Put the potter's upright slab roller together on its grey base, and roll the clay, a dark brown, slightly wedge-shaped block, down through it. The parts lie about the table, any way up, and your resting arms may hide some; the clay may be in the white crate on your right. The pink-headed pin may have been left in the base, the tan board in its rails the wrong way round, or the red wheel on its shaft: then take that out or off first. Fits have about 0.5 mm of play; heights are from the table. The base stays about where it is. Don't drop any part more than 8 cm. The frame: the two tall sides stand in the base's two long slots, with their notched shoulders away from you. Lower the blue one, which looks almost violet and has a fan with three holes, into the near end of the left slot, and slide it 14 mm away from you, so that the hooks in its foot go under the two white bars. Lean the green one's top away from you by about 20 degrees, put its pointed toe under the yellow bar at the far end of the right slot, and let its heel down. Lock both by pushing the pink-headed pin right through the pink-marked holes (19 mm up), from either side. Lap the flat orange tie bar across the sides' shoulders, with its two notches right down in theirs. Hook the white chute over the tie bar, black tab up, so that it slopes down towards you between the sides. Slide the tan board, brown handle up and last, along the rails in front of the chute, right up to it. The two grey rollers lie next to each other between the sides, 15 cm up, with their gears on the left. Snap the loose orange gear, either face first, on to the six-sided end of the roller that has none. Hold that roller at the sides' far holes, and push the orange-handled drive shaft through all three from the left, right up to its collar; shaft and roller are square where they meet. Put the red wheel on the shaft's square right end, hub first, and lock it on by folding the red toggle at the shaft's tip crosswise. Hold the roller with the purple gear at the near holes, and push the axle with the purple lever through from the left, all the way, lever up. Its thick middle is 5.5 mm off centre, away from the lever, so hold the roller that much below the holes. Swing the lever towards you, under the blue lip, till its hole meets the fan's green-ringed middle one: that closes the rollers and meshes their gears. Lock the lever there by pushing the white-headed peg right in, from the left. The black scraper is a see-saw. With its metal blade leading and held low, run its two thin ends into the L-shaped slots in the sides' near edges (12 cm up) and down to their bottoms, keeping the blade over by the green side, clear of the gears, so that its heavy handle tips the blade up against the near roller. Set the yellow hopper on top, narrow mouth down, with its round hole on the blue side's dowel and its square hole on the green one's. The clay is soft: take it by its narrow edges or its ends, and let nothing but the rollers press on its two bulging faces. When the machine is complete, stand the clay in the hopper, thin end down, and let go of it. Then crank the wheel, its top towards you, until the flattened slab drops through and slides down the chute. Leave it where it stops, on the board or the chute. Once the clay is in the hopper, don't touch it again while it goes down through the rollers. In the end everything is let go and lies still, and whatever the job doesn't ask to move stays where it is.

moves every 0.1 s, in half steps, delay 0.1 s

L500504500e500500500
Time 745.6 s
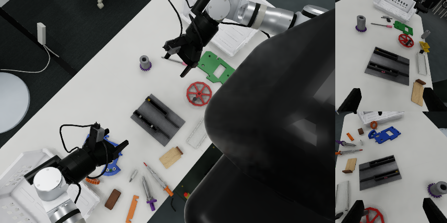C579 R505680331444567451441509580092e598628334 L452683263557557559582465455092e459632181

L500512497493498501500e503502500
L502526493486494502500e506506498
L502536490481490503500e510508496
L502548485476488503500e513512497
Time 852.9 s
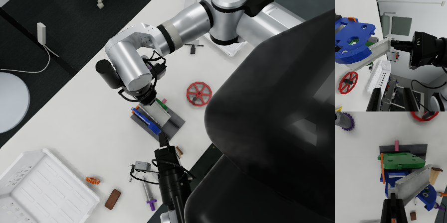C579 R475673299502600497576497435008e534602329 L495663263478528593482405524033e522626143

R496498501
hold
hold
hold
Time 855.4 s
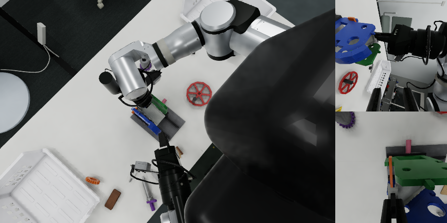C579 R470691302500600501576501435008e530610322 L495663263478528593482405524033e522626143

R500512500
R500510500
R500508500
R499508501
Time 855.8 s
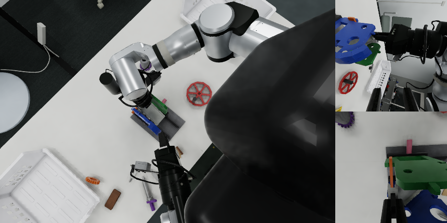C579 R470693302500600501576501435008e530611321 L495663263478528593482405524033e522626143

R499510501
R499512501
R500512500
R501510501
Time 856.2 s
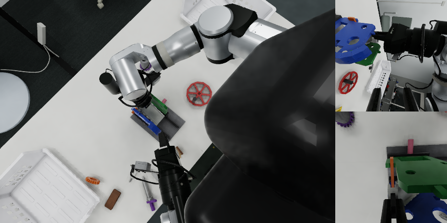C579 R469694303500600501576501435008e530611321 L495663263478528593482405524033e522626143

R501510501
R499510501
R500508500
R500504500
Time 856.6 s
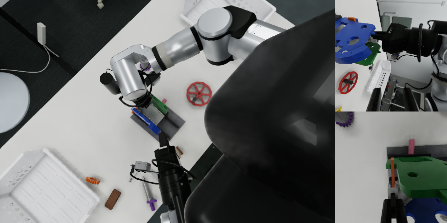C579 R469696303500600501576501435008e530612320 L495663263478528593482405524033e522626143

hold
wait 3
R501506499
R501508499
R501510499
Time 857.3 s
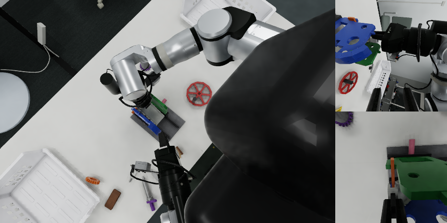C579 R469697303500600501576501435008e530612320 L495663263478528593482405524033e522626143

R500510500
R501506501500500503493
R501506501
R503508500
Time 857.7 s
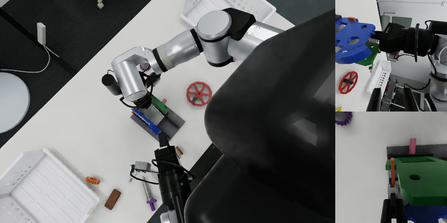C579 R469698303499600501576502435008e530613319 L495663263478528593482405524033e522626143

R501510499
R500510500
R500506500
R503506500
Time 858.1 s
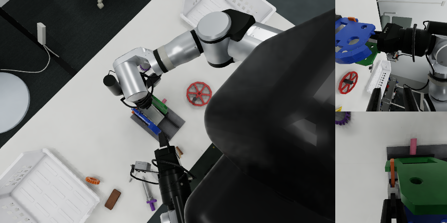C579 R469700303498600501576502435008e530614319 L495663263478528593482405524033e522626143

R503508500
R501510499
R500508500
R500506500
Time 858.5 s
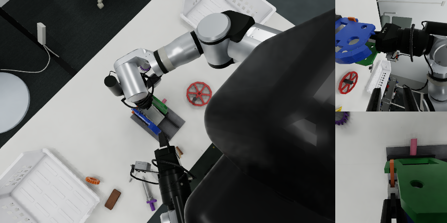C579 R469701303498600501576502435008e530615319 L495663263478528593482405524033e522626143

R500506500
R501508499
R501510499
R503510500
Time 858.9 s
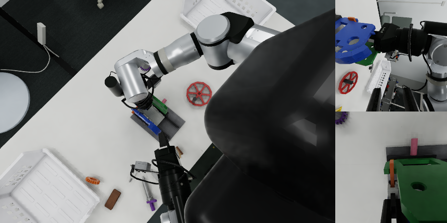C579 R469702303498600501576502435008e530615318 L495663263478528593482405524033e522626143

R500506500
R500506500
R500508500499500499493
R500510500
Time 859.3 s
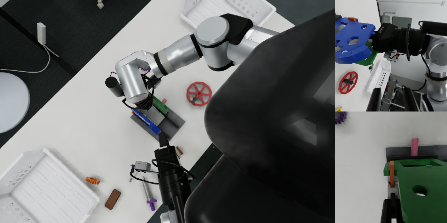C579 R470704303499600501576502435008e530616317 L495663263478528593482405524033e522626143

R499508499
R499506499
hold
R500500500
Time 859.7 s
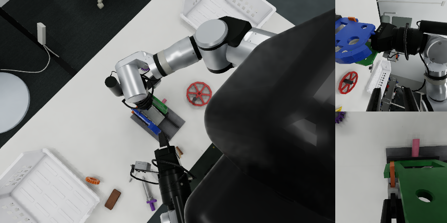C579 R469705303499600501576501435008e530617316 L495663263478528593482405524033e522626143

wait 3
R500500500500500500514
R500500500500500500509
R500500500500500500506
hold
